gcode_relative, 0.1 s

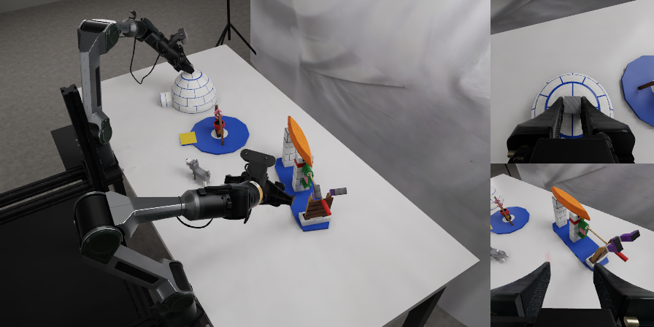R 290 -214 241, 68 46 -57, 57 -82 0, 54. L 413 512 142, 61 -20 -77, -30 -95 1, 22. Camera -127 -825 1009, 36 63 -69, 86 -50 0

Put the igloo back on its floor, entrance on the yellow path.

T1 G91 G1 X0.0 Y0.0 Z0.0 A0.0 B0.0 C0.0 S55.4
T2 G91 G1 X-0.2 Y-0.4 Z2.7 A0.0 B0.0 C0.0 S6.3
